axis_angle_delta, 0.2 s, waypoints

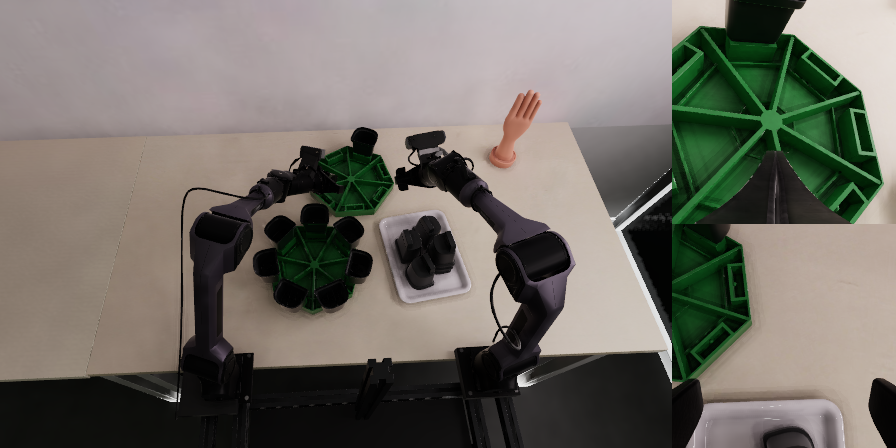R 445 -179 183, 56 2 -83, 15 -99 8, 99. L 507 48 91, 53 -60 -60, -57 -77 27, 0. Camera -178 41 1010, 50 0 -86, -1 -100 -1

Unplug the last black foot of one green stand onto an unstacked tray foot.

right position: 5.0 2.4 -0.1; rotation: -0.02 -0.98 -0.22 4.8; gripper: 10.0
left position: 0.0 0.0 0.1; rotation: 0.65 0.02 0.76 0.2
